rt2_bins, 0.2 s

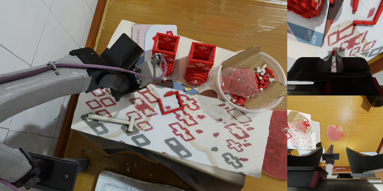R 272 -451 320, 47 -3 -88, -1 -100 2, 87. L 284 191 16, 13 -26 -96, -88 -48 2, 10. Camera 132 49 639, 23 14 -96, 19 -98 -9

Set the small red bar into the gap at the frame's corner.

0 128 128 128 128 128 128 0 128 128 128 128 128 128 255
